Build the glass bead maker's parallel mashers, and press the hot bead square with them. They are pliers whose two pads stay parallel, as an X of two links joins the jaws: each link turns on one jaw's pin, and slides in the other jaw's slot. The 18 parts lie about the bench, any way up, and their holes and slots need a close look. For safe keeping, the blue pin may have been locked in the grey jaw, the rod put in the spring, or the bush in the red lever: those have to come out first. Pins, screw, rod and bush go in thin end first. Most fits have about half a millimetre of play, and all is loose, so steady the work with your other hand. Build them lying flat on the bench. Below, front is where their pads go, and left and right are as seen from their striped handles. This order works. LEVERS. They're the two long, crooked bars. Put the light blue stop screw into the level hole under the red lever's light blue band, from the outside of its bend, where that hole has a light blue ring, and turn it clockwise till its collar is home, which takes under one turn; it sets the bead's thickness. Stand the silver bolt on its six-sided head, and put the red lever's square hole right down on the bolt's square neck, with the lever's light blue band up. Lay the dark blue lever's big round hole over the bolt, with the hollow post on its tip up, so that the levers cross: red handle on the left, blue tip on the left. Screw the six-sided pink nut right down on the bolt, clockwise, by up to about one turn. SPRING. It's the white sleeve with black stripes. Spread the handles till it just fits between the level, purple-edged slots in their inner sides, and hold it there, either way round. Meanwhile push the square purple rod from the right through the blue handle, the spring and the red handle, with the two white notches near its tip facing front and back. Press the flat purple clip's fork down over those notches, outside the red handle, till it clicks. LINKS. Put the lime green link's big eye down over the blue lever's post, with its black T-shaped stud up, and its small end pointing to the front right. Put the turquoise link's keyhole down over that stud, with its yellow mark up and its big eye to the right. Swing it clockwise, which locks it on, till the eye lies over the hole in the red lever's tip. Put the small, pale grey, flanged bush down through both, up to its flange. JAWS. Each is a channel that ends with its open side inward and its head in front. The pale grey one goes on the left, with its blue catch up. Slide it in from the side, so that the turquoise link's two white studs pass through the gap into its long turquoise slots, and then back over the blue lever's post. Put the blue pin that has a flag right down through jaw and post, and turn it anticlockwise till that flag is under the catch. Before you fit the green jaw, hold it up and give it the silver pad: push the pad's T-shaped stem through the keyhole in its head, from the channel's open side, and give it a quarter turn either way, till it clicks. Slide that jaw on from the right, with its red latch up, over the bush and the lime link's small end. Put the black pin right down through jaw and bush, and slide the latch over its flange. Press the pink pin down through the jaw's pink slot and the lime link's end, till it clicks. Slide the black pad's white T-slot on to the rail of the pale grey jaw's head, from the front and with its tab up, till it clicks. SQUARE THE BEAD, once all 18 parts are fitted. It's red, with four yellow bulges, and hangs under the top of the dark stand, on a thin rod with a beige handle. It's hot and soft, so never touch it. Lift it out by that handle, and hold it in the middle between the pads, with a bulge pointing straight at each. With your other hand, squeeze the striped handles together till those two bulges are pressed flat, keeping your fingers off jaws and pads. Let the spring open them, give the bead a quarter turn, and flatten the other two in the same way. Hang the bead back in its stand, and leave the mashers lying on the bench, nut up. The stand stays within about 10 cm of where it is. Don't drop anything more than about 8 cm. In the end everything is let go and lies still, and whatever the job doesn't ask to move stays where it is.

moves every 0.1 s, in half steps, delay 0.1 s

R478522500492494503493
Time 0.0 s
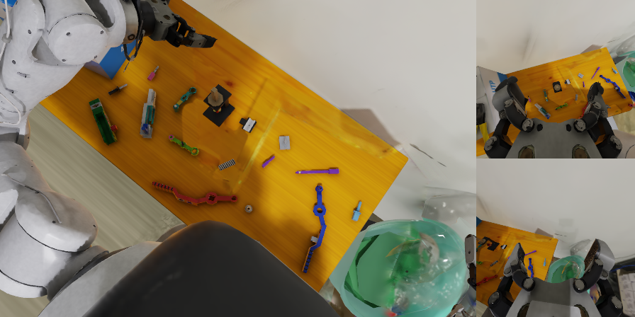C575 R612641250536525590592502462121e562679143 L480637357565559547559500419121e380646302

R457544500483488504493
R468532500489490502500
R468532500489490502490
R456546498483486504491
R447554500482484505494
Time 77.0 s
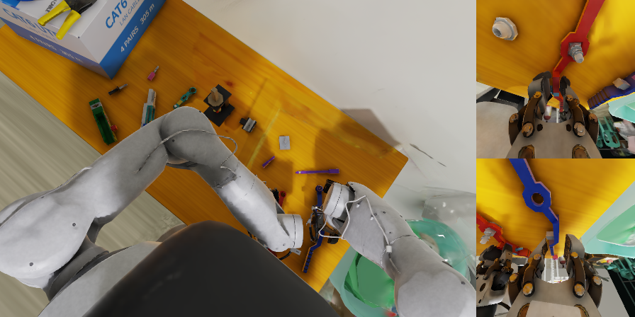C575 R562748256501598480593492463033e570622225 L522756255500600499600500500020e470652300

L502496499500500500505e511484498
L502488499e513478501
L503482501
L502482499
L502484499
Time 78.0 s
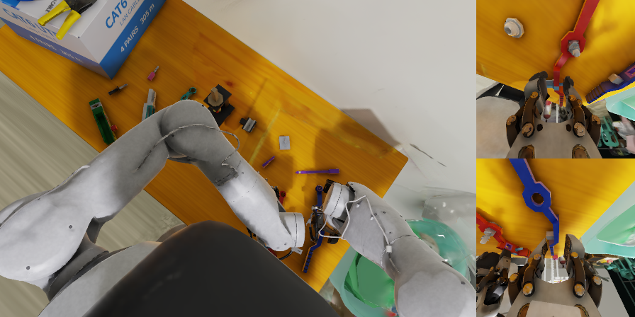C575 R562748256501598480593492463033e570622225 L522751255500600499600500501028e471647302

hold
hold
hold
hold
hold
hold
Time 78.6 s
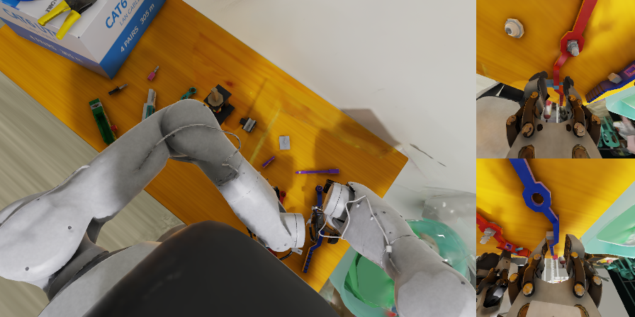C575 R562748256501598480593492463033e570622225 L522751255500600499600500500028e472645302

hold
R501516497501500502495
R499528496501500502495
R500524493
R501518494501500502494
R502518496501500502495
R504518495
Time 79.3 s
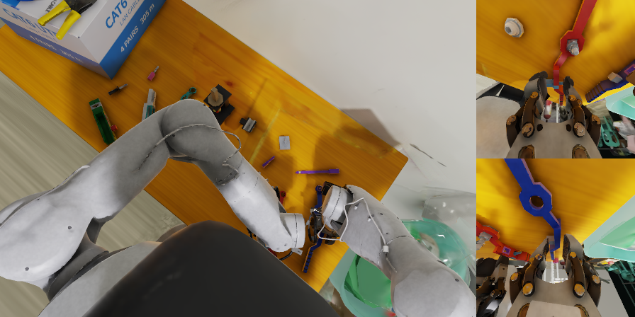C575 R561753255500598481593493463026e570625225 L522751255500600499600500500028e472645302

R502514496
R502512499
R502512499
R501512497
R501512497
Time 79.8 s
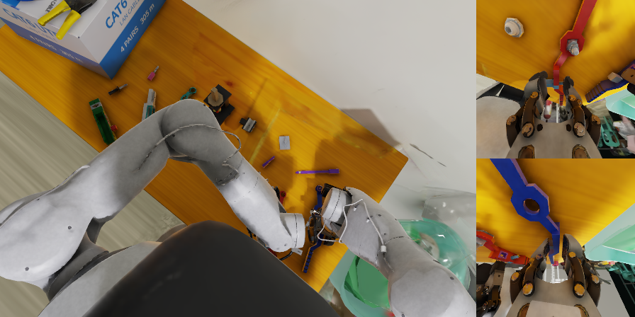C575 R562756254499598481592493462025e570628225 L522751255500600499600500500028e472645302

R502510499
R500506500500498500475
R500502500500498500475
R500502500500500500487
R500500500500500500487
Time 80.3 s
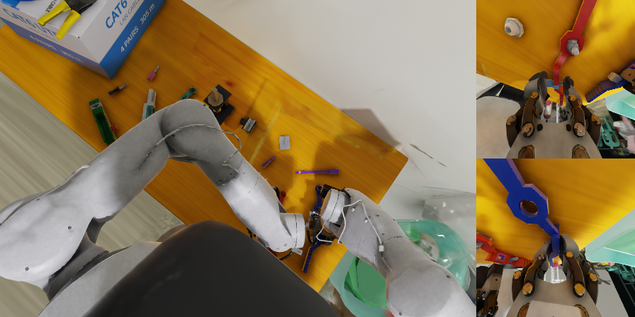C575 R562757254500598481593493463013e570628225 L522751255500600499600500500028e471645303

R500500500500500500487
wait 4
R498476501 L481492518503500493500
R497450499500498500490 L462484533504500488500
R482446502501488502490 L446482548506500487500
R465456502502480503490 L443480548507500486500
R457464500502478503490 L447482543506500487500
R458474502502478503490 L446482541506500487500
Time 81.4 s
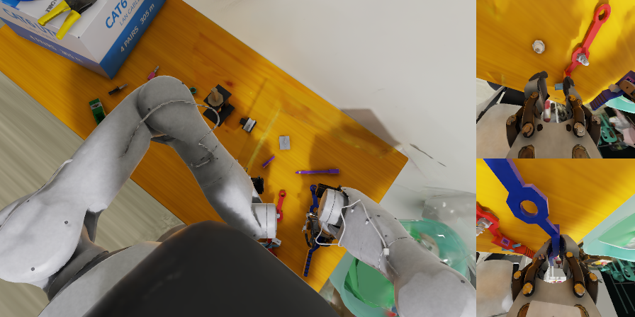C575 R557748253500598481596494472013e570621225 L512746263513599503599487500028e460641312

R455484501502476503490e497490502 L444480545507500486500
R457488500502478503490e497496502 L444482542507500488500
R453496498502480506490 L452484537505500489500e427492525
R456502498501478504490 L461488531503500491500e433496518
R458504499501480502490 L465492523503498493500
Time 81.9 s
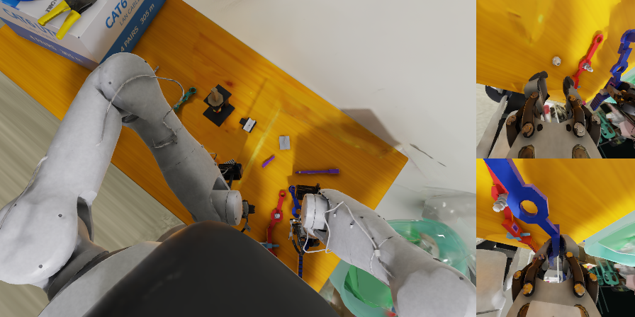C575 R547746253501598482600497492013e568618226 L501742273525596508597475498028e444636319

R473502499501486502490 L477496513
R480504499501490502490 L490498507
R481506501501490502490 L496500505
R478508500499492503490 L498500504
R482506502501494502490 L498500504
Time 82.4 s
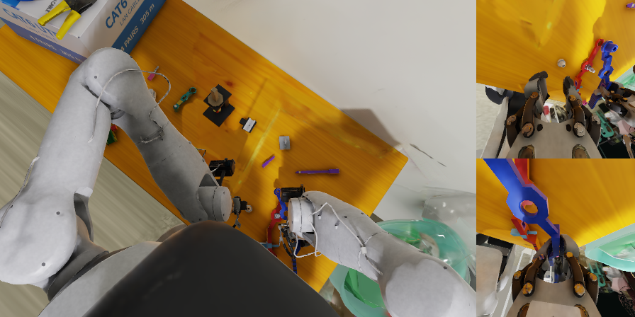C575 R541747252502599483600498503013e565619229 L497741275527596508596473499028e438635321

R487504502501494502490 L498500504
R486504500501494502490 L498502504
R486506500501494502490
R486506500501492502490
R491502501
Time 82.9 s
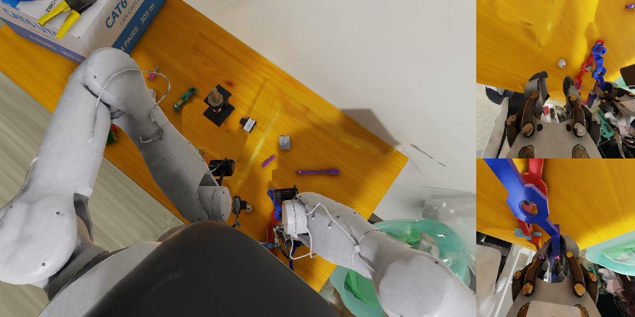C575 R538749252502599484600499508013e564620230 L497741276527596509596473499028e438635321

R496500501e505506497
Re507506496
hold
hold
hold
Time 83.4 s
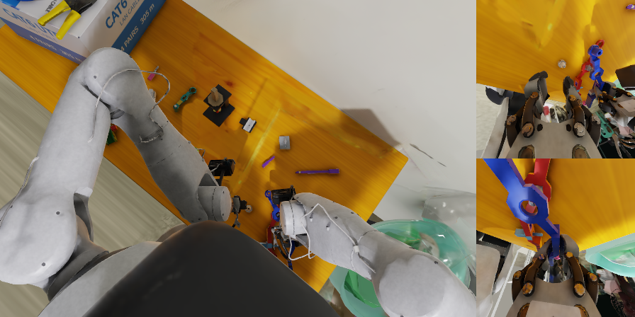C575 R537749252502599484599500510013e564621230 L497741276527596509596473499028e438635321

hold
R500510500498502501506
R500524500
R500518500
R499518498
R500520500
R499520498
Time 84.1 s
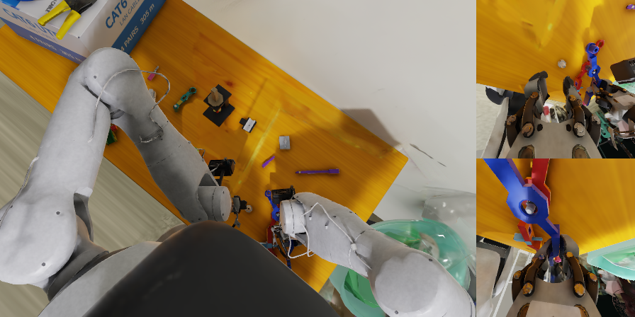C575 R537753253501599484600500509013e564624231 L497741276527596509596473499028e438635321

R500512500
R501510502
R501512502
R500514500
R502514499
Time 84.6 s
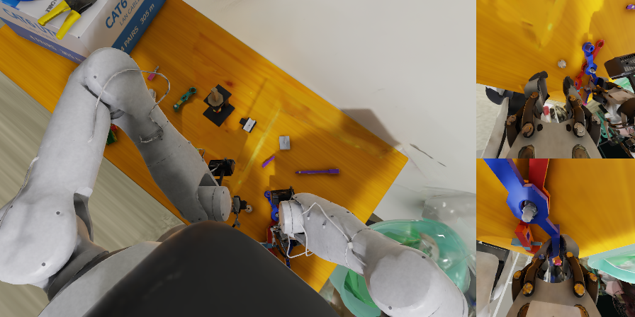C575 R537756253501599483600500509013e563627231 L497741276527596509596473499028e438635321

R502514499
R500508500
hold
hold
hold
R500502500499498498514
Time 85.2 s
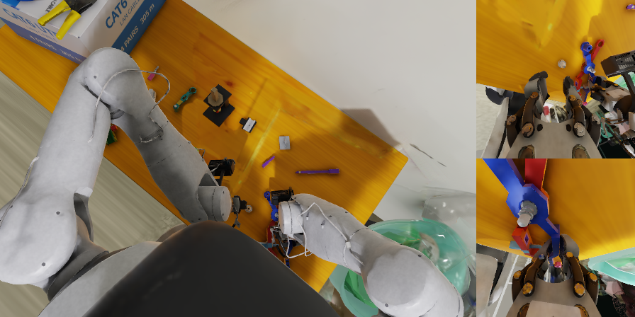C575 R537758253501599483600500509013e563629232 L497741276527596509596473499028e438635321

hold
R502502499500500500496
R502500499500500500490
R502500499500500500493
hold
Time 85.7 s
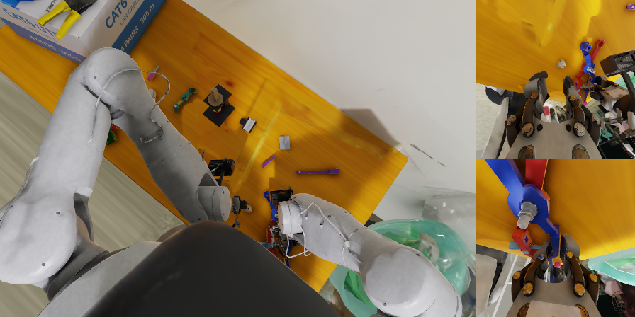C575 R537758253502599483600500510015e562629232 L497741276527596509596473499028e438635321

hold
hold
R500498500500500500513
R500496500500500500513
R501474504500500500508
R499454510
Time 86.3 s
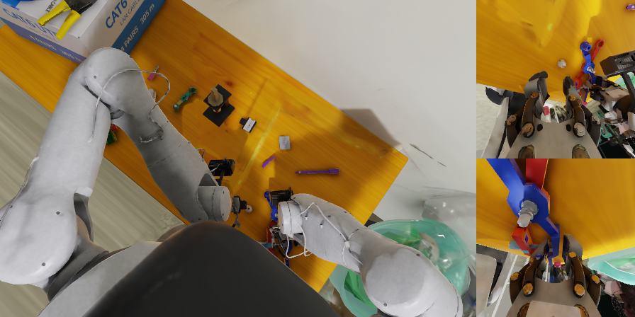C575 R537757252502599483599500510026e563627231 L497741276527596509596473499028e438635321

R501448487504496499505
R505450458508490502505
R507466435507488503509
R511480430506488501507e542474455
R508486430506488501505e540484456
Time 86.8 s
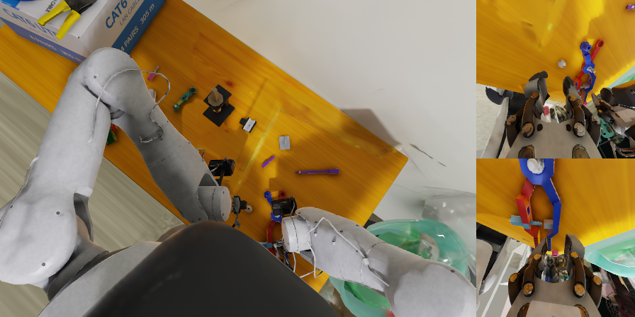C575 R539747244502599488599500517035e568617226 L497741276527596509596473499028e438635321

R504492430508490504508
R507498428507488503507
R509500427506488501505
R509506431506490501505
R508512437504490502500
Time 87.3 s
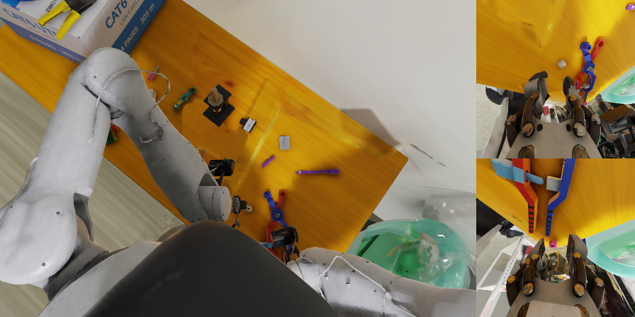C575 R540746227501600495596500528044e575614217 L497741276527596509596473499028e438635321

R507512445504492502500e523512473
R503510455504494502500e520514477
R500506471
R502506477500498500500
R502508482503496501500
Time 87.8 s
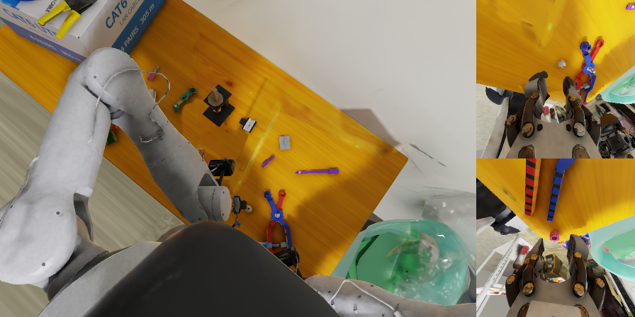C575 R542748216500600499594500534047e579616213 L497741276527596509596473499028e438635321

R502508477
R502506482
R500506486500498500500
R501506487
R501504487502498499500
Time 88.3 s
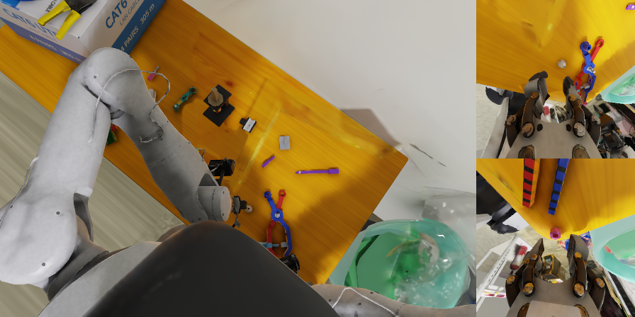C575 R542750212500600500593500536047e580617212 L497741276527596509596473499028e438635321

R501504487
R499504488501498502500
R499502496
hold
hold
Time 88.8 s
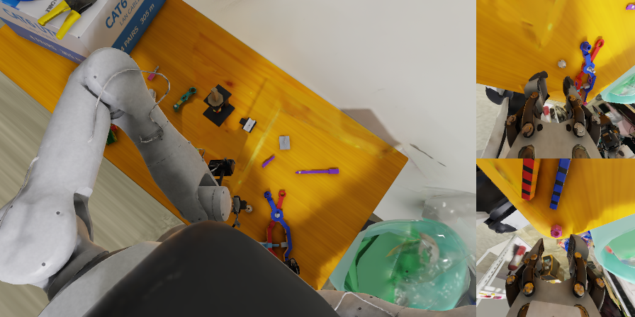C575 R543751210500600501593500538047e580618212 L497741276527596509596473499028e438635321

hold
R499512498501498502491
R499522498501498502491
R502522496500498500494
R502518499503498501500
R500514500502498499494
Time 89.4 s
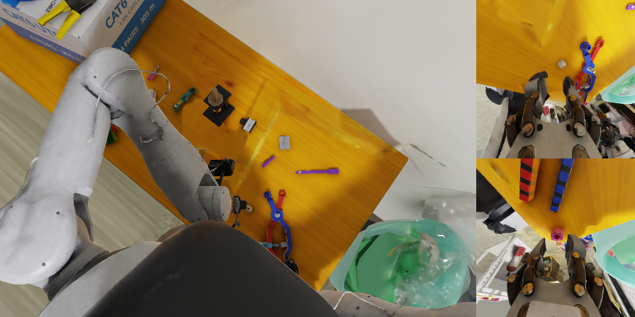C575 R542754210499600502592501539039e580621212 L497741276527596509596473499028e438635321

R502514499500500500494
R500514500
R501512502
R500512500
R501508502500500500477
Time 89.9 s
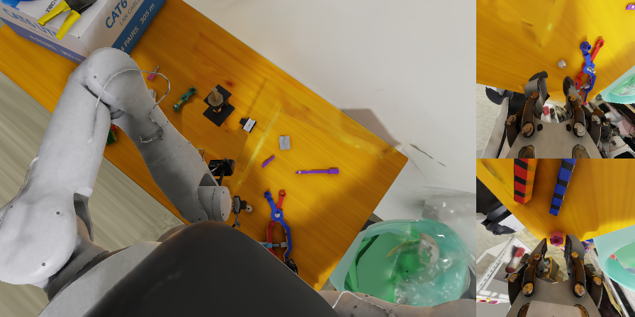C575 R543757210499600502592501539034e580624213 L497741276527596509596473499028e438635321

R499504503500498500477
R499500503500498500486
R499500503500500500488
R499500503500500500488
R499500503500500500488
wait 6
R499474503500496500490 L490500528503500501500
R499446506500492500490 L479500555504498502500
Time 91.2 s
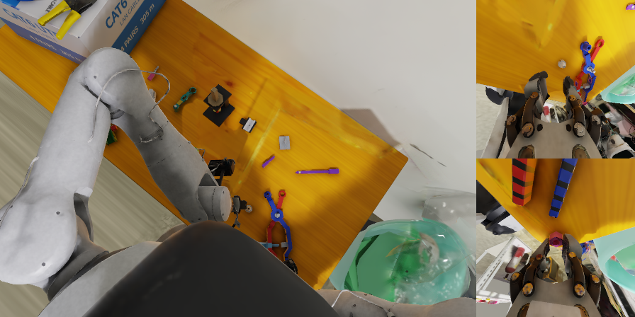C575 R542757210498600502592501540024e580624213 L497741277527596509596473499028e437635321

R498454516502484499490 L472500569505496504500
R498476523501476497490 L471498572508498504500
R495486525499472498490 L471498572508498504500
R493488526500472500490 L472498569507498503500e451488502
R497488528502474499490e484482516 L472500569507496503500e450490500
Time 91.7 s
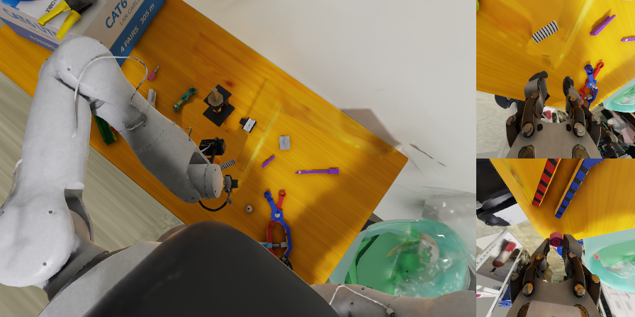C575 R541749215498600501583501556024e575615217 L490741293524596514597476498028e427629322

R498488526502474499490e485484513 L474500568505496504500
R495488532502470499490 L474498568506498506500
R494488538499464498490 L473498571508496504500
R493488541502460499490 L485500542
R495488542502460499490 L493500514
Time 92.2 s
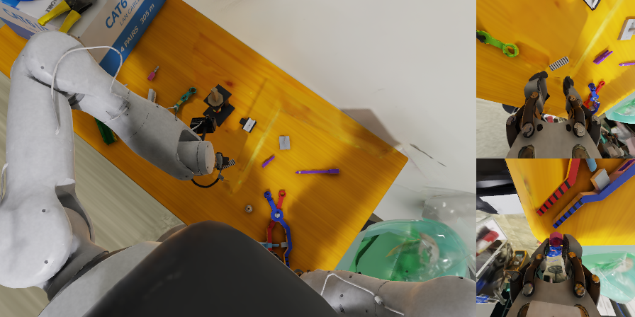C575 R539747223498600501564501577024e569610223 L483741309520596520598479500028e418626322

R495490539502460499490 Le492504498
R495490542502460499490
R492490539501462497490e477488513
R495492542502462499490e481490511
R493494541500462500490
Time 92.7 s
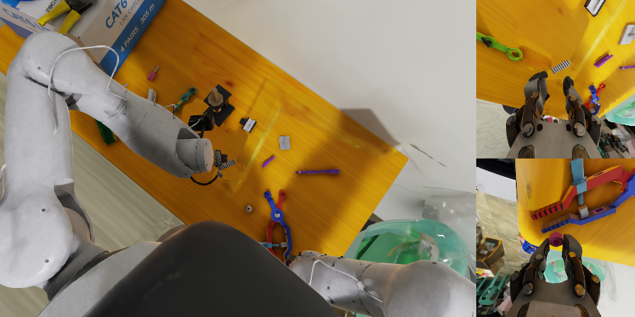C575 R537744233498600501532500595024e560605228 L483741310520596520598480500028e417626322

R493494541502462499490
R492494542502460499490
R493496541502460499490
R493496541502462499490e497502502
R492496539502462499490e504506499
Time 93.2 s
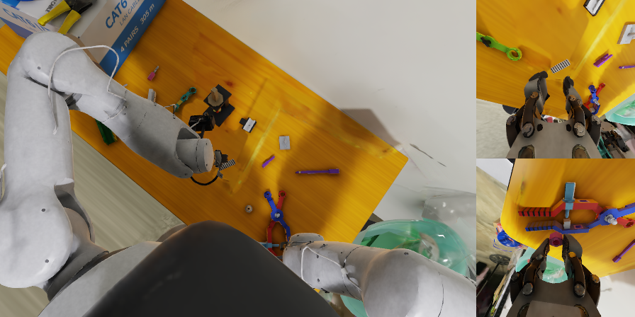C575 R535743243498600500496500600024e553603232 L483741310520596520598479500028e417626322

R489498541501464502490
R490500538500462500490
R492500539502462499490
R492500539500462500490e510514501
R493502541500462500490e519520497
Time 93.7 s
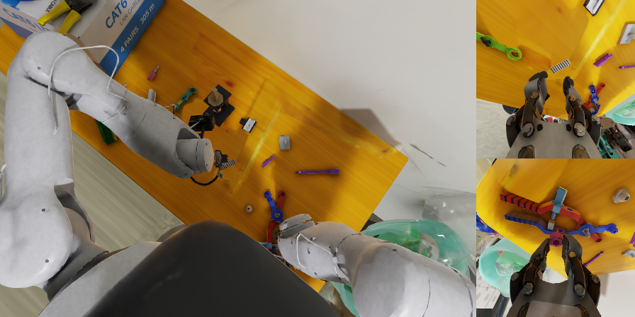C575 R533743253499600500461500592024e550604234 L483741310520596520598480500028e417626322

R489504541501464502490
R488504537500462500490
R490506538502462499490e502520506
R492506534502466499490e513524501
R490506528499472503490
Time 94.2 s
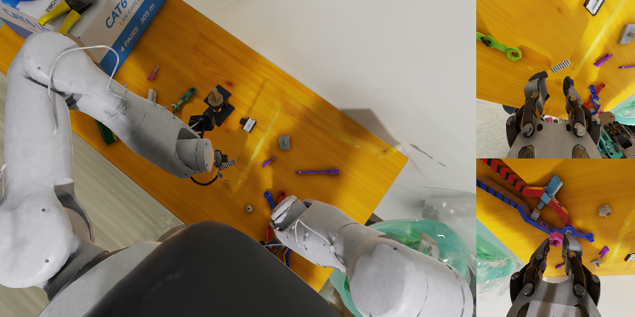C575 R531744263500600500431500572024e551608235 L483741310520596520598480500028e417626322

R494504523498478501490
R499504513500488500490
R500504507500490500490e520516494
R500504507499488498490e524518493
R496502512501490502490
